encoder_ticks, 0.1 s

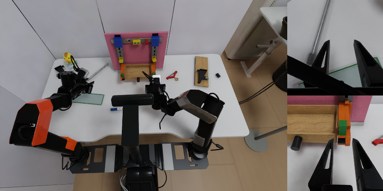R joints 53 103 -37 -48 -51 14, 344 -106 116, 97 0 -25, 0 -100 0, 27. L joints -7 84 -40 -14 -8 22, 359 258 114, 79 -25 -57, -44 -87 -23, 36. Camera -147 -32 806, 49 -1 -87, -5 -100 -1
2652,3225,1622,1505,1469,2207,27,1965,3005,1598,1891,1955,2300,36

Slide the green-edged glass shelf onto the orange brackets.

2652,3225,1622,1505,1469,2207,28,2177,2980,1610,1966,1840,2359,37
